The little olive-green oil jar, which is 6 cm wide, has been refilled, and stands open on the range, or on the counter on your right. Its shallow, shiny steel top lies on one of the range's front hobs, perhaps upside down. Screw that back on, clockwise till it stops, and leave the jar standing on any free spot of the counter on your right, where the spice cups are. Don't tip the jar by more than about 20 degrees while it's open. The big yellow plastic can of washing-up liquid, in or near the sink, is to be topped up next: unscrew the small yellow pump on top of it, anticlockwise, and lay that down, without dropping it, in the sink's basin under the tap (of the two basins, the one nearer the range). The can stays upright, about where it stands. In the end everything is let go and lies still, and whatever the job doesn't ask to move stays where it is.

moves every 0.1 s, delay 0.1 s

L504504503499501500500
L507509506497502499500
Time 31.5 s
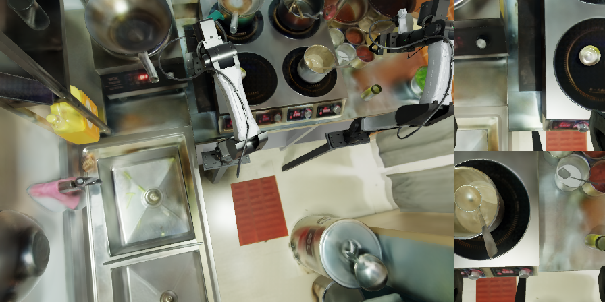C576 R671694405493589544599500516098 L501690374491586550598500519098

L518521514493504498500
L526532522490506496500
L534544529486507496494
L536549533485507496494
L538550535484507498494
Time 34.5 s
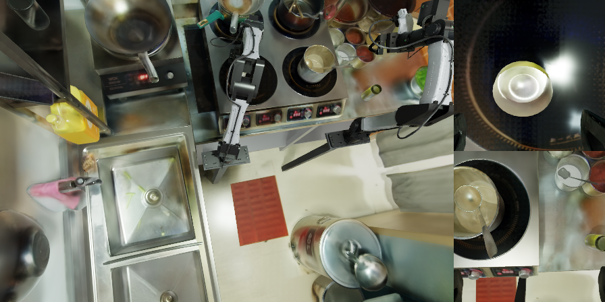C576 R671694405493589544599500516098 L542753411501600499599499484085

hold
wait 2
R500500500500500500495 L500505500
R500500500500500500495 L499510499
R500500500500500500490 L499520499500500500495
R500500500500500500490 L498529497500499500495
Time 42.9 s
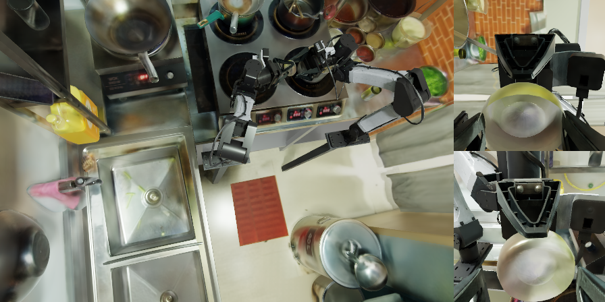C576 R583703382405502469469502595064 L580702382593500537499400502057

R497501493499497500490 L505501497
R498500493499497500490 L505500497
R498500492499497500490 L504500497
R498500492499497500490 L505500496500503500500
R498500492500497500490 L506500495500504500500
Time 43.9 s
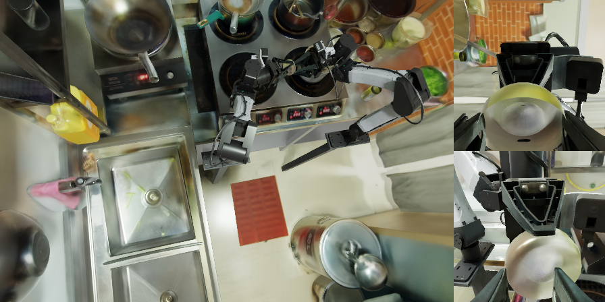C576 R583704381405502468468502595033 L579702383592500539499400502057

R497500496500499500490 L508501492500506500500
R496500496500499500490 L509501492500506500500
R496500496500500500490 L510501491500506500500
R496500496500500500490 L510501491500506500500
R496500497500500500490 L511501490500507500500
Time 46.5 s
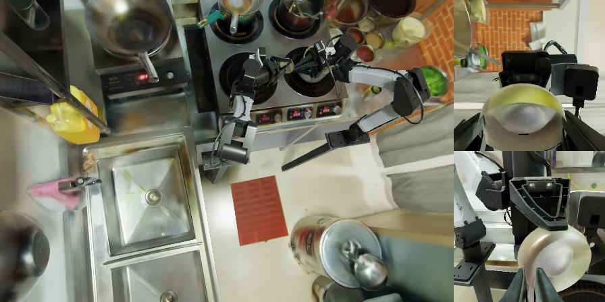C576 R584704381406502467467502594011 L578702384590500543499400502057

R510500502500500500496 L515501487500509500500
R513500505500501500528 L509501492500506500500
R514500507500503500533 L507501493500506500500
R515500508500503500523 L505501495500505500500
R516500507500503500500 L498501503
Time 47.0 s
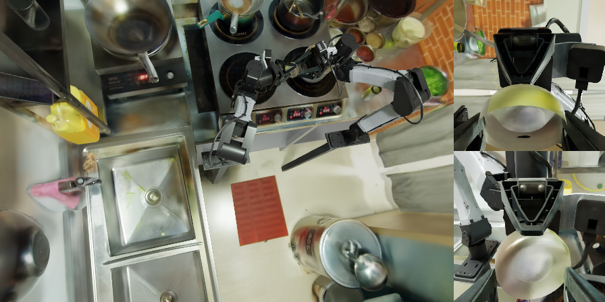C576 R585703381407501464464502593050 L582702380594500534499400502057

R514500506500503500500 L497500504
R514500505500503500532 L497498504
R515501504499503500532 L497498504
R516502503499502499517 L497498504
R515501502 L497498504
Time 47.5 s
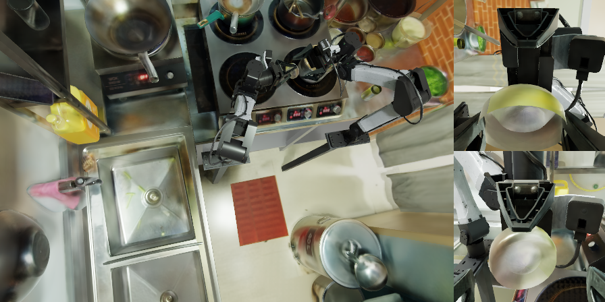C576 R589703383406501466466502594081 L582703379595500532499400502057

R512501500 L498499504
R509501499 L498499504
R508501499 L499499503
R508501500 L499499502
R508501500 L500498501
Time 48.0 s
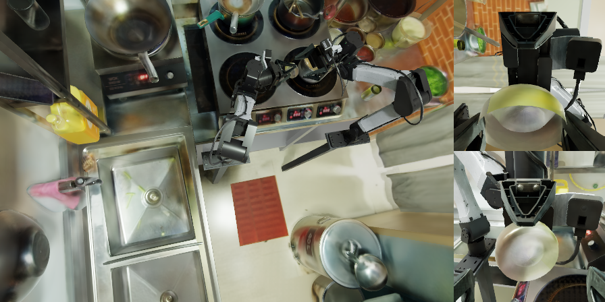C576 R590703384406502465465501594081 L582703380595500533499400502057

R506501500 L500499501
R504503499
R502503500
R501502500
hold
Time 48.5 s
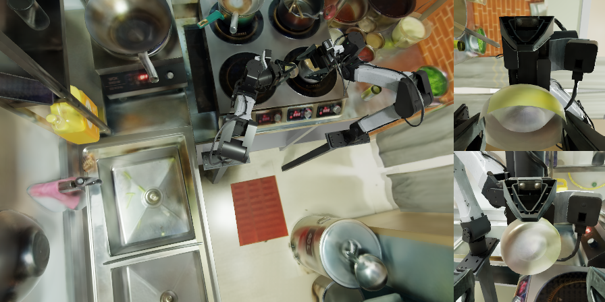C576 R592703383406502466466503594081 L582703380594500533499400502057

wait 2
R498500500500498501500
R496500500500496501500
R490502499501490501500
R484505500500484500500
R480503500500484500495
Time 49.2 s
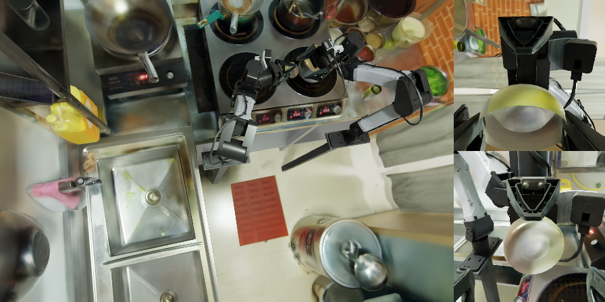C576 R591704384408501461461503592081 L582703380594500533499400502057

R481500495501486500495
R485501491500489500495
R487501493500493500494
R487503495500496500495
R487503496
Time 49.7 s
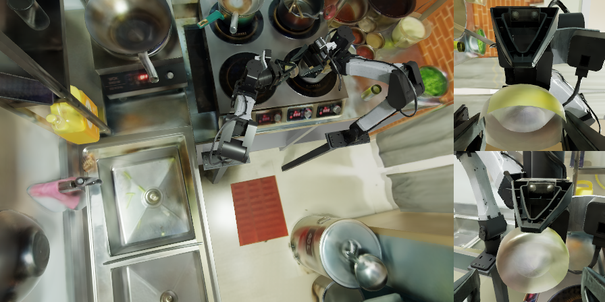C576 R586704382413501450450502587073 L582702380594500533499400502057

R487502496
R487502498
R488501499
R488502499
R490502501
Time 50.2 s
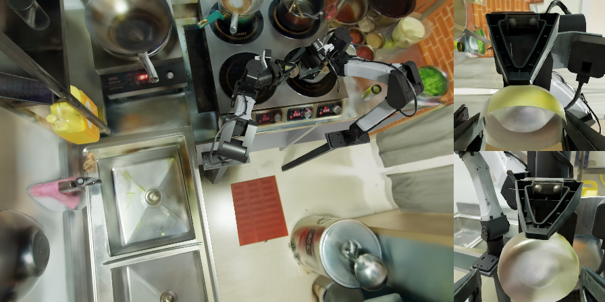C576 R584704380414501448448501586072 L582702380594500533499400502057

R492502502
R492501502
R493501502
R494501502
R496499503
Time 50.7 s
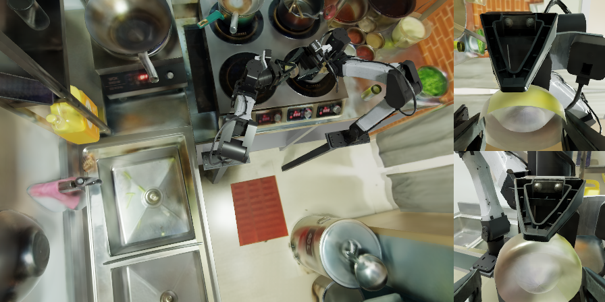C576 R583705379415501448448502585072 L582702380594500533499400502057

R498498502
R499499501
hold
hold
hold
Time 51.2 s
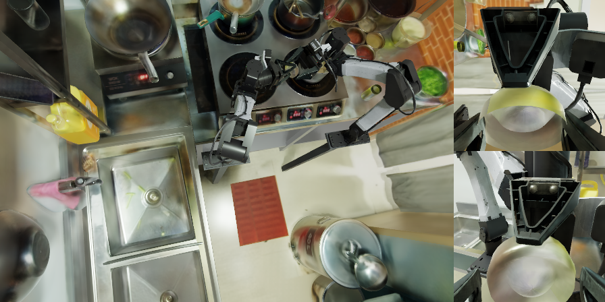C576 R582704380415501448448502585072 L582702380594500533499400502057

R499500499499499500495
R499499499499499499495
R499499499500500499490
R500498499500500500490
R501499499500500500490
R501499499500500500490
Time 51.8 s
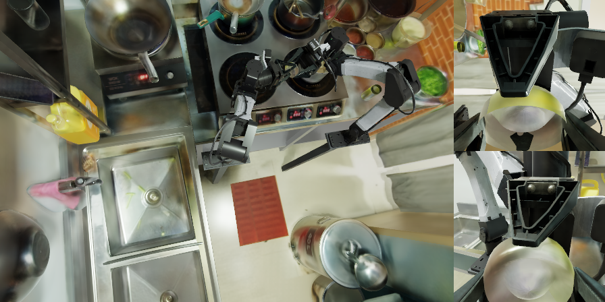C576 R581705380415501448448503585059 L582702380594500534499400502057

R501499498500500500490
R501499499500500500495
R501499498500500500495
R501499499500500500495
R501499499500500500505
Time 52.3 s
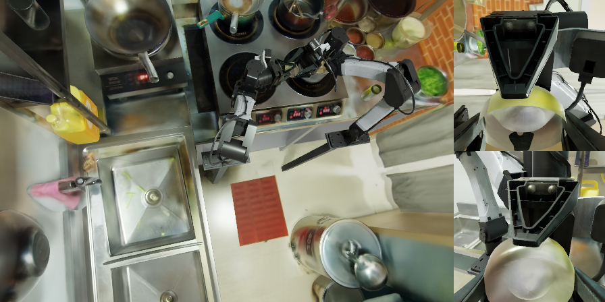C576 R581704380415501448448502585057 L582702380594500534499400501057

R501499499
hold
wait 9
L500501500499500501534
L500501500499500501534
L500500500500500500520
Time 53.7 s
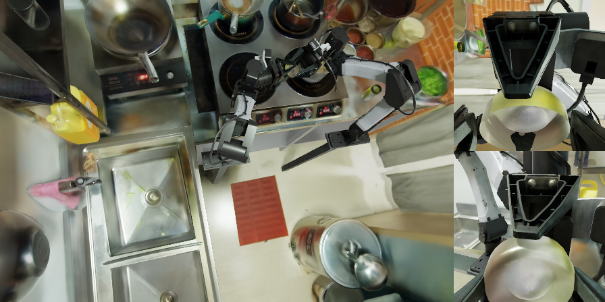C576 R581704380414501448448502586057 L582703380594501534500400503089

R500502500 L500497500
R500502500 L500496500
R500502500 L500496500
R500502500 L500496500
R500502500 L500497500
L494497498
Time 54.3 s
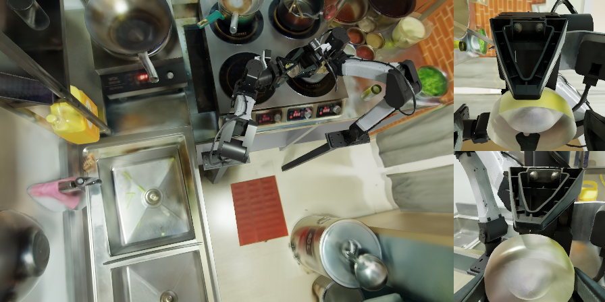C576 R581704380414501448448502586057 L582703380594501534500400503089

L489498496
R504501504 L476499491501500501500
R509501507 L465502484502500501500
R522504509500506498500 L468511482509501506500
R534506510499511497500 L478521482516502511500
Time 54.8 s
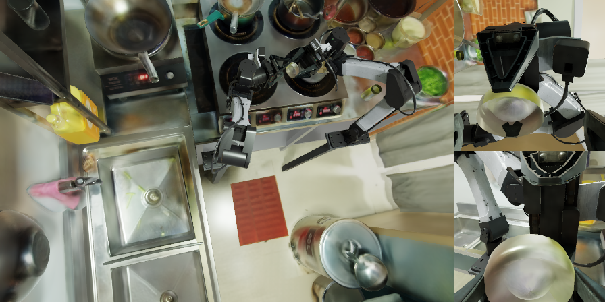C576 R583705381414501449449503586057 L571699379592497538500400494089

R547510505500522493500 L490526487524503516500
R551513500501531491500 L494529490530502518500
R554520497499536487500 L495528492534501520500
R555525499497539484500 L495528493536500520500
R557528503495540481500 L495526494538500521500
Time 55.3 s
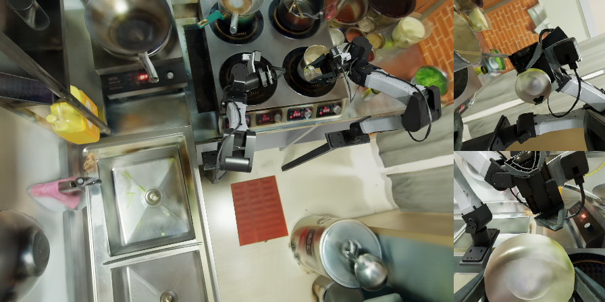C576 R604707378402510483484507598057 L569704377593501537519412457089

R560532503492540479500 L495526494539500521500
R565536500488538477500 L494526495539500522500
R568541497483536476500 L494526495539500522500
R571545491478531476500 L494526495539500522500
R571541485476526478500 L494526495538500523500
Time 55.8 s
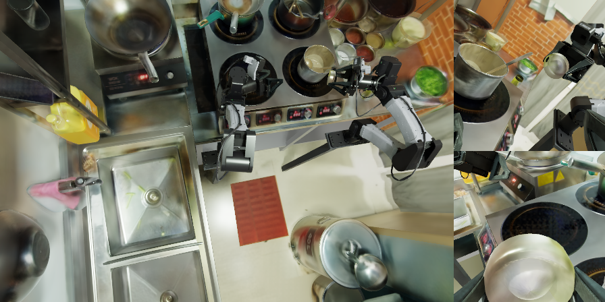C576 R631716379412534533538511592057 L567710376592505539536452420089

R570535480475520482500 L494525495535500521500
R566531473475514487500 L494523496531500519500
R559531477474507490500 L495521496522500515500
R552528483475502491500 L496519497515500511500
R547528499476499489500 L497517497507499507500
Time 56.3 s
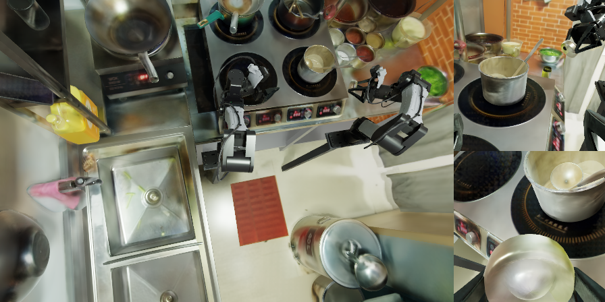C576 R660729378432560543568529567057 L566714375591507540541493409089

R550530512476502486500 L498516497501499504500
R555533522476507483500 L498515497498499502500
R560536529475512482500 L498514497496499501500
R563538532476517480500 L498514497495499501500
R564538534477519479500 L498514497494499500500
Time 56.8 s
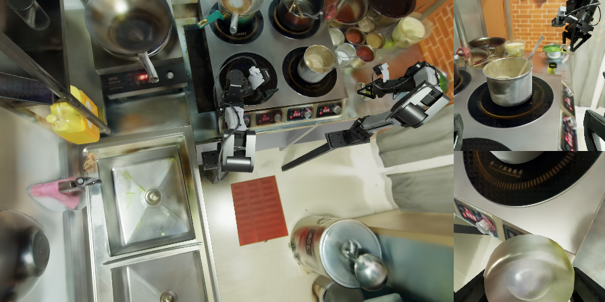C576 R680742384445580523577538552057 L566715375591508540540502409089

R565538534479521478500 L498513497494499500500
R566537535480523477500 L499508498496499500500
R566538535482525476500 L499504500
R566537535483526475500
R567537535486527475500
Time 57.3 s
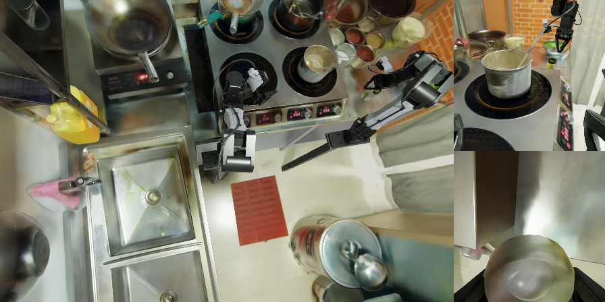C576 R705759398475597508596523518057 L565718375590510541542498409089

R568536534488528474500
R564532527492522480500
R560528521494516485500
R547519513497510491500
R536513506498506495500
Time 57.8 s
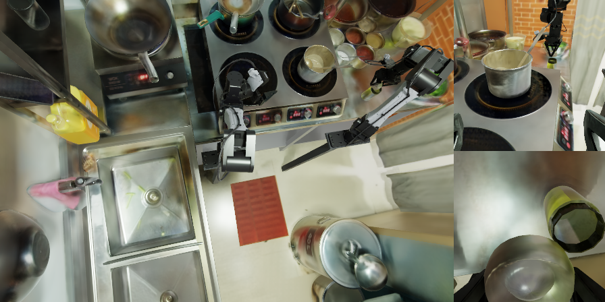C576 R726772408498600500600502494057 L565718375590510541542498409089

R522507501499503497500
R512504500
R506504499
R505504499
R505504499
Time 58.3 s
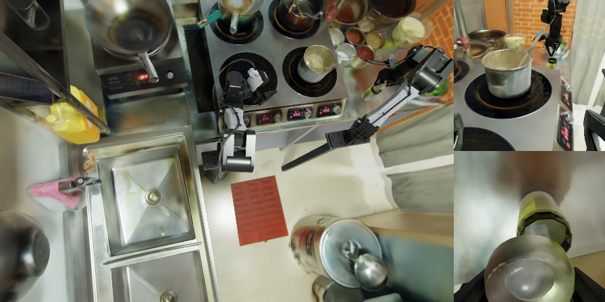C576 R730772409501600500600499491057 L565718375590510541542498409089

R505504499
R504503499
R503502499
hold
hold
hold
